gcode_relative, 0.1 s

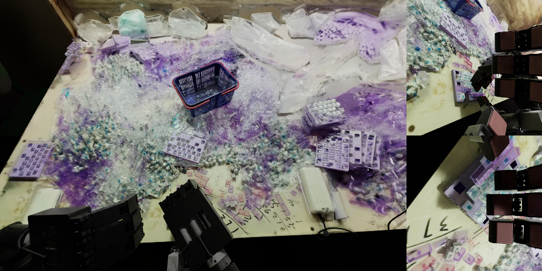R 284 46 44, 11 81 -57, 96 -24 -17, 18, tips -22 93 159, -33 119 148, -40 128 115, -38 147 90. L 238 158 150, -54 -73 -42, -64 68 -35, 31, tips -19 -100 155, -32 -131 149, -39 -149 123, -38 -168 97. Camera 215 1 619, 53 -3 -85, -3 -100 2

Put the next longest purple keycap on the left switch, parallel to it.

T1 G91 G1 X0.0 Y0.0 Z0.0 A0.0 B0.0 C0.0 S17.4
T2 G91 G1 X0.0 Y0.0 Z0.0 A0.0 B0.0 C0.0 S30.5
